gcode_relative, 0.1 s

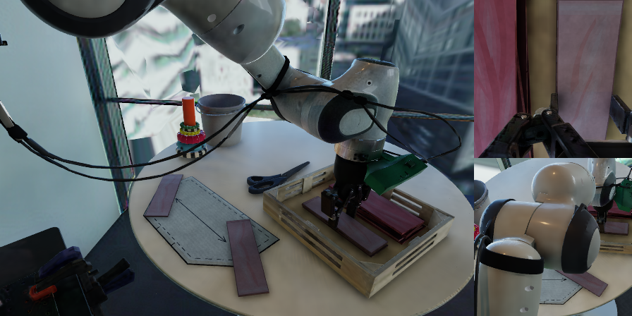R 711 -171 24, 0 0 -100, -100 10 0, 55. Camera 202 -431 463, 54 69 -47, 78 -62 -1

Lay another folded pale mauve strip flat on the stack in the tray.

G91 G1 X0.0 Y0.0 Z0.0 A0.0 B0.0 C0.0 S38.4
